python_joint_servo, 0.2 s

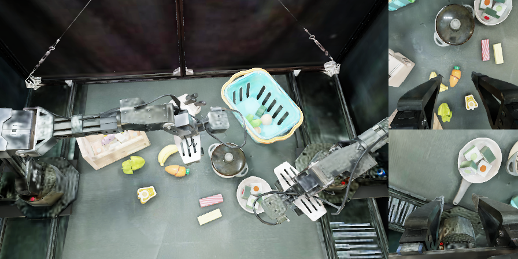R joints 27 -28 39 1 73 0, -105 -273 162, -4 6 -100, 88 48 -1, 44. L joints 5 16 -15 1 71 -5, 45 -27 208, 5 -30 -95, -99 -15 0, 44. Camera -252 -10 973, 42 -2 -91, -5 -100 0
right.servo_j([0.478, -0.495, 0.688, 0.010, 1.281, -0.007])
right.gripper.move(0.044)
left.servo_j([0.088, 0.272, -0.262, 0.021, 1.242, -0.082])
left.gripper.move(0.044)

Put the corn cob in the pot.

right.gripper.move(0.043)
left.servo_j([0.080, 0.014, 0.099, 0.021, 1.154, -0.089])
left.gripper.move(0.045)
